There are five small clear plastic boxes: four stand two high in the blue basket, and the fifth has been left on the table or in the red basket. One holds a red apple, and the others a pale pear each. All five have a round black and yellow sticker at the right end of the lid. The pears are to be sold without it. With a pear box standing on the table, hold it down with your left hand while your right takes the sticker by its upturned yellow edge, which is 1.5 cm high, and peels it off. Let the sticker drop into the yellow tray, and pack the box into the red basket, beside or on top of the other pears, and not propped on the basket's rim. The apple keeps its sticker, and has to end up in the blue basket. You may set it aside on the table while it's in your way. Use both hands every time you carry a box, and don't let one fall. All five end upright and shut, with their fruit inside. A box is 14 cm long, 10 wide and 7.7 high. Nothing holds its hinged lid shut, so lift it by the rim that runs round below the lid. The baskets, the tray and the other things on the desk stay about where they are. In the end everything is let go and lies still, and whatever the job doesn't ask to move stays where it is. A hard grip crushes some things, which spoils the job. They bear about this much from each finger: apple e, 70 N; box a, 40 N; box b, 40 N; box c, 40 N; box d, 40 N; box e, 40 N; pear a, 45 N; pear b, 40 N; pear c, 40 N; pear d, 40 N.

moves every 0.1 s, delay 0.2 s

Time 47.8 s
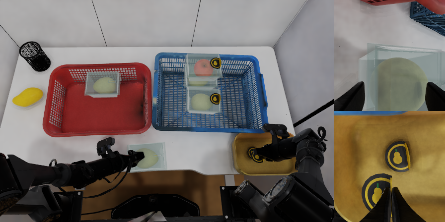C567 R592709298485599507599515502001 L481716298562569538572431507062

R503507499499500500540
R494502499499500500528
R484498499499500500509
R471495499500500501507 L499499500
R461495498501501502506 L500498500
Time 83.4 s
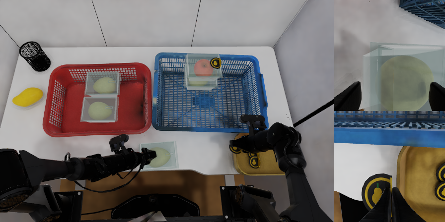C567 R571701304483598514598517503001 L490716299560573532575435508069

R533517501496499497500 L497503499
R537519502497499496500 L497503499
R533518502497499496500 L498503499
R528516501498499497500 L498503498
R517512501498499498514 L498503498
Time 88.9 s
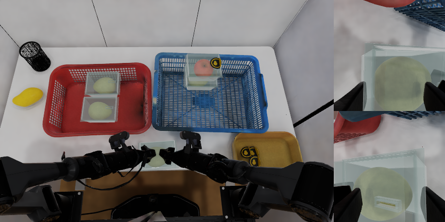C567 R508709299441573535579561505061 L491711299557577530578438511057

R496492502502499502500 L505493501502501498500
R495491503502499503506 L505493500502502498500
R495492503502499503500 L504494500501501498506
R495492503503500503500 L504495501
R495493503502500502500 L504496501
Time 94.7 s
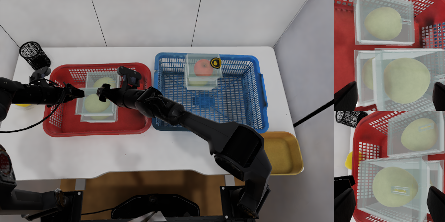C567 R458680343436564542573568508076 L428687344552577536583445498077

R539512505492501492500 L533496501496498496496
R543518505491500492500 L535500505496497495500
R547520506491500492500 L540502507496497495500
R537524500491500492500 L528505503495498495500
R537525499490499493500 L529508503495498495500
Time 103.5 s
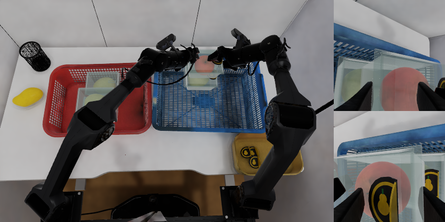C567 R551686382441574531578563499057 L531687385561563549569428505044

R498499501 L505500496
L504501496
L504501496
L504501496
L504501496
L503501496
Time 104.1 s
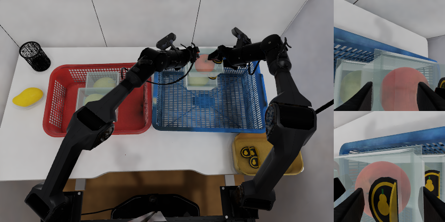C567 R551686382441574532578562499057 L531686385561562549570428504044

L503501497
L503501497
L503501497
L503501497
L503501497
L503501497
L502501497
L502500497
L502501497
L502501498
L502501498
L502501498
L502500498
L502500498
L502501498
L502500498
L502500498
L502500498
R501499491 L503499489
R502498482 L504498480
R503498469 L506498468
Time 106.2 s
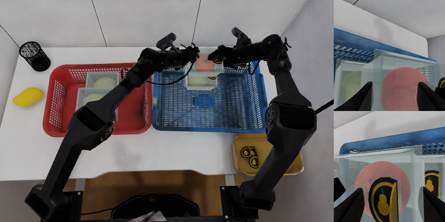C567 R551685382441574532578562500057 L531686385561562549570428503044

R505499462 L507499460
R504500465 L507500463
R504507466 L508507464
R504514466 L508514464
R504516468 L508516467
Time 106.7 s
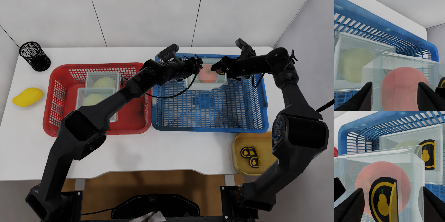C567 R553685367441574533578562499057 L533686371561562549570429503044

R504522471 L509521469500500500500
R504526473 L509525471
R504527475 L508526474
R504531480 L508531478
R504534484 L508534483
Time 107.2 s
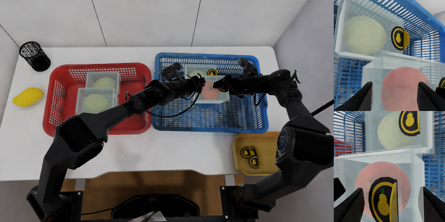C567 R556695354442574533578562499057 L536695358561563548571429504044

R504534487 L507534487501501498500
R505536491 L505536491
R505537495 L503537494
R506528499 L501528498
R507519500 L499519500
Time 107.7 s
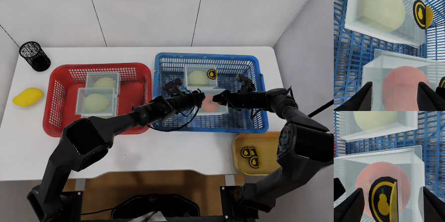C567 R557707350442574534579561501057 L537707352561563548570429504045

R507509501498502502500 L497509502
R508504501498502502500 L495504502
R510504500497502502514 L494504503501500500514
R511503500497502502500 L492503503
R512503497496502502513 L486501509500497499514
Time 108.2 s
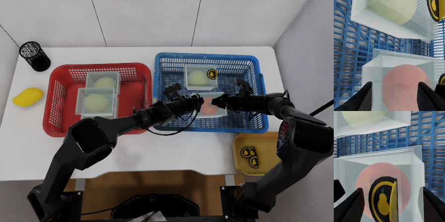C567 R558711351442574535579561504062 L539713349562563547571429500050

R513505492495501503506 L475499523499492497507
R518504489494501503509 L467496528498490496510
R521502486494500503507 L463493529499489496507
R516488485494499503500 L465479531499488496500
R511474486494499503500 L469466533499489496500
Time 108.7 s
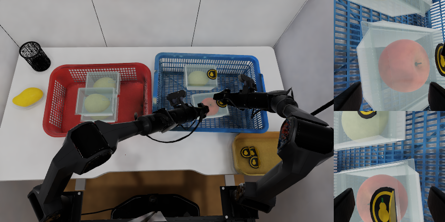C567 R561709353443573538579561503079 L539712343564563544572431494069

R503471499494499503500 L473465546499488497500
R498476510493499504500 L474472558498488499500
R497488510492499503500 L475482557498488499500
R494497514492498503495 L473491562496490499500
R494505518491498503495 L472500567493492500500
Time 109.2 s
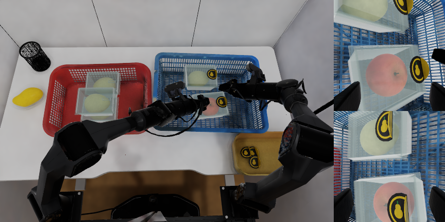C567 R563697358443572540579561503080 L538699347564561546572431492071

R495509522491498503495 L473503568492494501500
R497511522491499503494 L471505568493492501500
R499513519491499503495 L469507565494491501500
R500515515490499502500 L468508560495490501500
R502516510490499502500 L468508554496490501500
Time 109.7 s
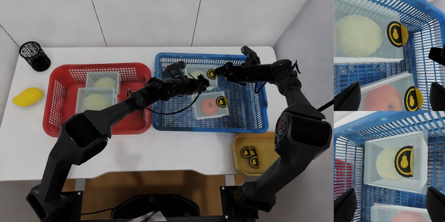C567 R558692372441570539577563504072 L538695363564564542573432492071

R504517505491499501500 L468508550496489501500
R506518499491499501500 L468508545496488500500
R507518497491498500500 L467508543497488500500
R507519497491498500500 L466508543497488500500
R507519497491499500500 L466508543497488500500
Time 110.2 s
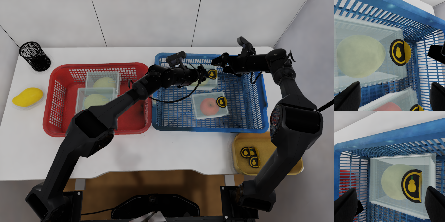C567 R556692380439569539576565503071 L538696370564566540574433492071

R507519496492499500500 L466507543496488500500
R508519496492499500500 L465507543496488500500
R508519497492499500500 L464508543496487500500
R509518494491499500500 L464508541497487499500
R510519491491499500500 L465508538497487499500
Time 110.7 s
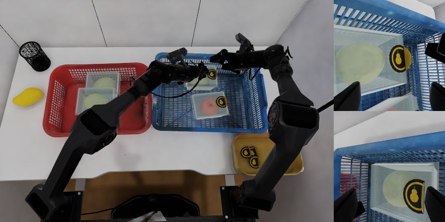C567 R554692384439569538576565504071 L538696374564567539575434491071

R510519489491499500500 L466507536497487499500
R510519488492499500500 L467507535497488499500
R511519488492499499500 L467507534497488499500
R511519488492499499500 L466507534497488499500
R509516490493499500500 L470506530497489499500
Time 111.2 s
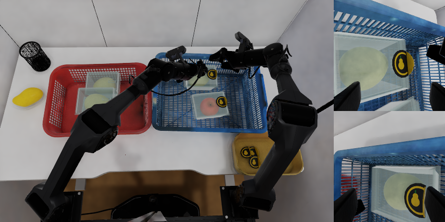C567 R554692385438569537575566504071 L537696376563567540575434492071

R508511493495500500500 L477504522498492499500
R506506496497501500500 L488501512499495499500
R503502498 L498500503
L502499499
L503499499
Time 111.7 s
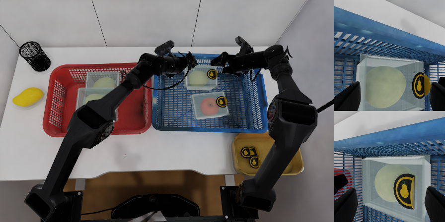C567 R556696382438572532576565500071 L528698384559568544575434502071

L503500498
L502500498
L502500499
hold
hold
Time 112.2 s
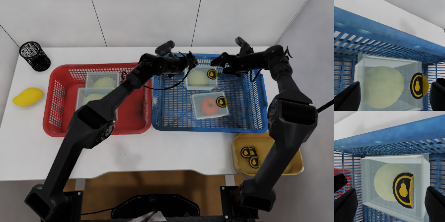C567 R556697382438572532576565500071 L528698384559567545574433502071

hold
R499506500 L500507500
R499513500 L500513500
R499526501 L501528500500501501500
R498537503501502500500 L502539499
R498531504 L503533499
R494526505502502500495 L508528498500501499495
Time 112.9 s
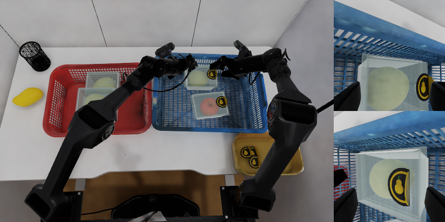C567 R556703380438572530575566499071 L528704384559568545575434501071

R488522506503501500495 L512522499500501499495
R486517506503501500493 L514515499500501499494
R485513505502500499495 L514510499
R489507504 L509502500
R493503504 L504503499
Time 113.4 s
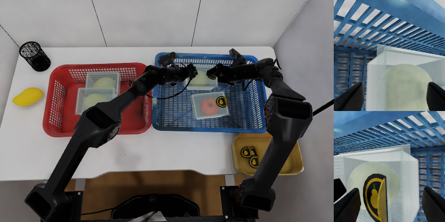C567 R554712381438572532575566498064 L532714384559568544575434501064

R494501504502501500495 L503502498499501500495
R493501504502501500495 L504501498499501501495
R494500504501500500492 L503501497499501501492
R494501502501500499492 L502502497499501501492
R494500502501500499492 L503501497499501500492
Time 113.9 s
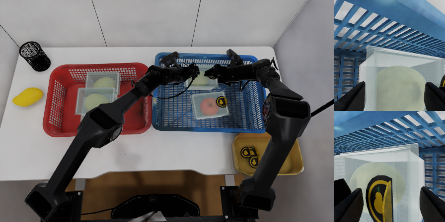C567 R552712381438572532575566498058 L534713384560567545574433500059

R495500503501500499492 L503500497499501500495
R495490502501500499495 L502491497499501501506
R496481502501500499495 L501481496
R497475502501500499506 L501476496
R496470503502499499506 L501471497500501499506
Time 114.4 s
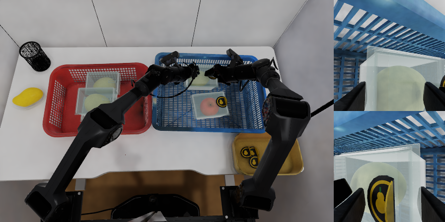C567 R552712381438572532575566497053 L534713384559568544575434501056

R495474504504498500500 L502473498
R494477505505498500500 L502475500502501498500
R494481506505498501506 L502480500503501499500
R494483506504499501500 L502482500503501499500
R494483506504499501500 L503482500503501499500
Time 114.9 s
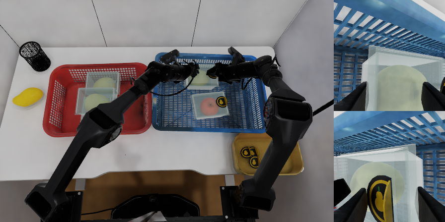C567 R553709380440574531576565495050 L533710383558569542575435503054

R494484506504499500500 L503482500503502499500
R495487505504499500500 L503485500502502499500
R495491504503499500500 L503489499
R496496502 L504494497
R496498501 L504497497
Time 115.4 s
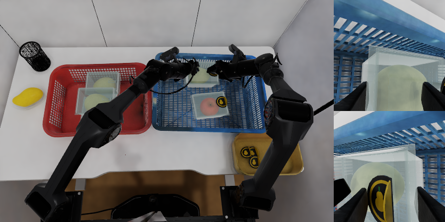C567 R553705381440573533576565497049 L533707384559568544575434502054

R497499501 L504498497
R497500501 L504498497
R497500500 L504499497
R498501500 L504500497
L504500497
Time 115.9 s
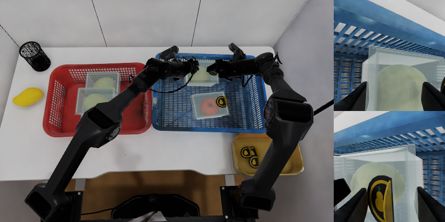C567 R552704382439572533576565498049 L532706385559568544575434502053

L504500497
L504500497
L504500497
L504500497
R495494495 L500494492
R491488489 L496488487
R483475479 L487475477
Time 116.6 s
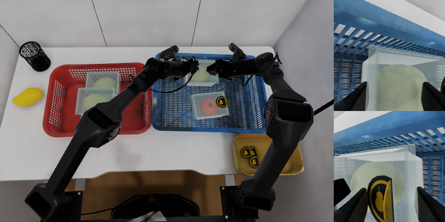C567 R552704381439572533576565498049 L532706385559568543576434501053

R477465472 L482465470
R472459466 L477459464
R470457462 L476458460
R472466463 L478466460
R475474465 L481474462
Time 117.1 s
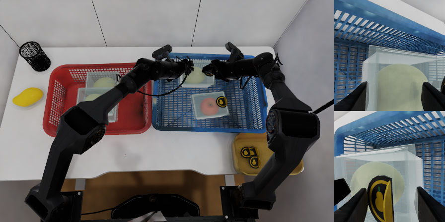C567 R543689371439572534576565499049 L523691374559568544576435501053

R477481467 L483481464
R477486466497501501500 L483486463
R476488465 L483488463
R476490465 L483489463
R475492465 L483492462
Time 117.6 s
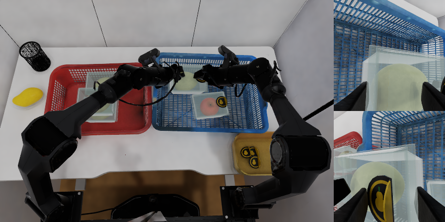C567 R534679358439572534576565500049 L514681361559568544576435501053

R475495464 L482495461
R474497463 L482497460
R482500474 L490498472
R482500475 L490499472
R479500472 L488499469
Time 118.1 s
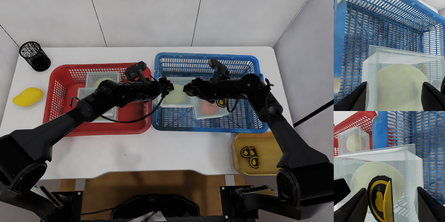C567 R525675343439572534576565499049 L505677346559568544576435501053

R475499466 L484499463
R482500476 L491499473
R481501476 L491500473
R479503474 L488501471
R475504469 L484502465
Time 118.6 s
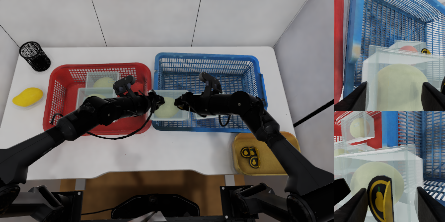C567 R517675330439572533576565499049 L497676333559569543576434502053

R482503480 L492501476
R482505481 L492504478502501499500
R480508479 L490506476
R476510476 L487509472503501499500
R476516477502502501500 L487514473503501499500
